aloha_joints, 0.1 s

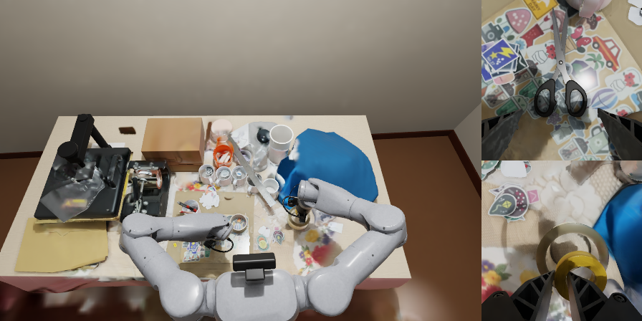R joints 9 -34 -39 -101 39 45 41, 371 -253 106, 0 1 -100, 97 -25 0, 12. L joints 11 -47 29 -115 -166 -43 62, 304 148 52, 12 16 -98, 80 -61 0, 81. Camera -90 34 1391, 52 -2 -86, -5 -100 -1
[0.188, -0.826, 0.505, -2.003, -2.901, -0.750, 1.077, 0.99, 0.160, -0.585, -0.680, -1.755, 0.687, 0.790, 0.717, 0.14]

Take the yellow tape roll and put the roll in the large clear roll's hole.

[0.215, -0.826, 0.479, -1.996, -2.870, -0.749, 1.105, 0.99, 0.160, -0.585, -0.680, -1.755, 0.686, 0.790, 0.717, 0.00]
